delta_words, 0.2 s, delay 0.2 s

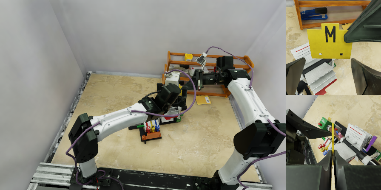R 218 525 465, -88 37 30, 47 62 63, 3. L 172 561 436, 46 36 81, 89 -25 -39, 88. Camera 819, 1 79 62, 100 -2 0

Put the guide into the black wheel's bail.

R close 3 L right 9 up 8 away 13 tipaway 1 tipright 2 close 1
